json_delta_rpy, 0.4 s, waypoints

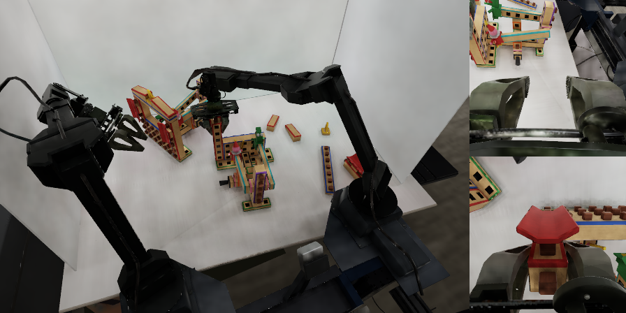R 433 -5 166, -1 -1 -100, -21 -98 1, 31. L 326 235 312, -38 -69 -62, -92 30 24, 44. Camera -220 190 828, 60 -24 -76, -38 -92 -1

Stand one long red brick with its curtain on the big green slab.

{"right": {"position": {"x": 1.3, "y": -5.6, "z": 2.5}, "rotation": {"roll": 1.0, "pitch": -0.5, "yaw": -0.2}, "grip": 0.00}, "left": {"position": {"x": -1.0, "y": 0.5, "z": 0.8}, "rotation": {"roll": -0.1, "pitch": -0.1, "yaw": 0.3}, "grip": 0.65}}
